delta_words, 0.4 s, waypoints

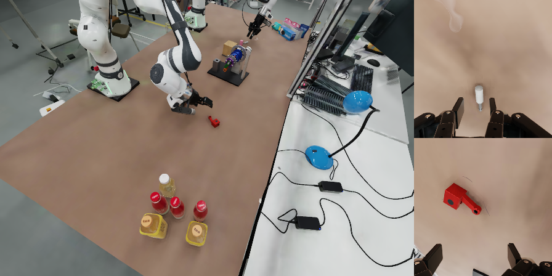R 26 665 665, 52 78 35, -83 37 41, 90. L 418 712 1575, -38 91 -18, 42 -1 -91, 39. Camera 767, 5 83 56, 100 -6 0

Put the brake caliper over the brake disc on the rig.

R right 19 down 32 near 38 tipaway 14 cw 14 tipleft 6 open 1 L left 1 up 2 tipaway 0 close 1
